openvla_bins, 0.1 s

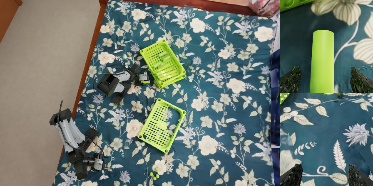R -224 466 1020, 76 30 58, -14 94 -30, 55. L 35 -99 1329, 62 25 75, -1 95 -31, 60. Camera 1265, 0 -29 -96

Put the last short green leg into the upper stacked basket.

128 128 128 128 128 128 150 128 128 129 128 128 129 166
